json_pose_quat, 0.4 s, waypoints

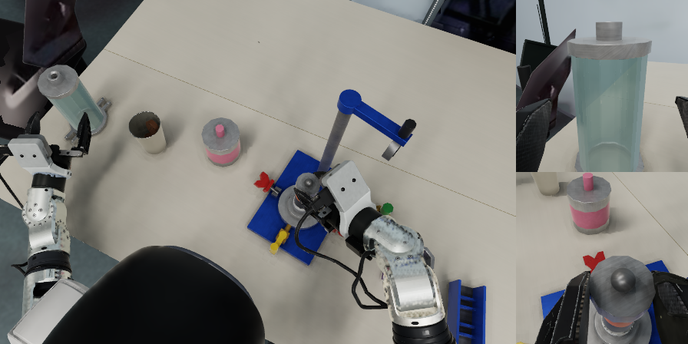R 323 9 141, 29 85 -44, 94 -33 0, 38. L 220 459 104, 86 49 15, 49 -87 1, 83. Camera 92 -37 697, 34 21 -92, 52 -85 0
{"right": {"position": [0.323, 0.009, 0.141], "rotation": [0.307, -0.693, -0.491, -0.429], "gripper": 0.038}, "left": {"position": [0.220, 0.459, 0.104], "rotation": [0.188, -0.629, -0.170, -0.735], "gripper": 0.083}}

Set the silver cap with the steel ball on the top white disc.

{"right": {"position": [0.327, 0.010, 0.150], "rotation": [0.306, -0.687, -0.492, -0.438], "gripper": 0.031}, "left": {"position": [0.219, 0.459, 0.104], "rotation": [0.191, -0.634, -0.163, -0.731]}}
